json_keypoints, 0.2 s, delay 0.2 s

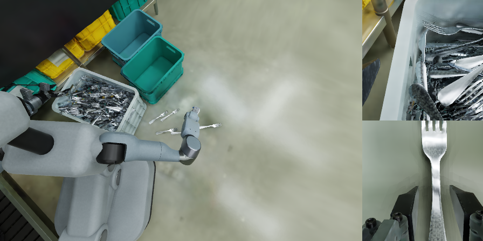R 335 -573 23, 25 -11 -96, -40 -92 0, 31. L 415 339 374, 78 -20 -60, -24 -97 1, 101. Camera -36 -482 1365, 25 1 -97, 5 -100 0
{"right": {"points": [304.3, -559.2, 138.3, 344.9, -549.7, 23.0, 324.6, -596.0, 23.1]}, "left": {"points": [321.8, 363.3, 445.7, 400.1, 280.3, 374.6, 429.6, 398.1, 373.2]}}

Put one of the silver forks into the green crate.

{"right": {"points": [304.6, -560.6, 131.7, 339.0, -565.4, 16.4, 331.0, -583.7, 16.5]}}
